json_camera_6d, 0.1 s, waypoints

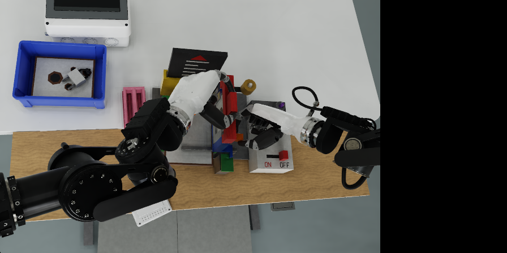R 104 26 710, -91 41 6, -37 -86 34, 16, tips -110 118 150, -123 161 166, -106 114 121, -122 112 104, -143 110 95. L 83 -46 628, 87 14 47, -1 -95 30, 39, tips 48 107 187, 51 181 197, 52 125 145, 71 129 131, 93 133 126. Camera 774, 17 -29 -94
{"right": {"position": [0.104, 0.026, 0.710], "rotation": [-0.196, -0.288, -0.937, -0.371, -0.863, 0.342], "gripper": 0.016, "thumb": [-0.110, 0.118, 0.150], "index": [-0.123, 0.161, 0.166], "middle": [-0.106, 0.114, 0.121], "ring": [-0.122, 0.112, 0.104], "little": [-0.143, 0.110, 0.095]}, "left": {"position": [0.083, -0.046, 0.628], "rotation": [-0.489, 0.269, 0.830, -0.009, -0.953, 0.304], "gripper": 0.039, "thumb": [0.048, 0.107, 0.187], "index": [0.051, 0.181, 0.197], "middle": [0.052, 0.125, 0.145], "ring": [0.071, 0.129, 0.131], "little": [0.093, 0.133, 0.126]}}

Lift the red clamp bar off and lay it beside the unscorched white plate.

{"right": {"position": [0.104, 0.025, 0.710], "rotation": [-0.197, -0.284, -0.938, -0.363, -0.868, 0.339], "gripper": 0.000, "thumb": [-0.110, 0.118, 0.150], "index": [-0.123, 0.160, 0.166], "middle": [-0.106, 0.114, 0.121], "ring": [-0.122, 0.112, 0.104], "little": [-0.143, 0.110, 0.095]}, "left": {"position": [0.085, -0.050, 0.622], "rotation": [-0.488, 0.269, 0.830, -0.008, -0.953, 0.304], "gripper": 0.000, "thumb": [0.048, 0.107, 0.187], "index": [0.051, 0.181, 0.197], "middle": [0.052, 0.125, 0.145], "ring": [0.071, 0.129, 0.131], "little": [0.093, 0.133, 0.126]}}
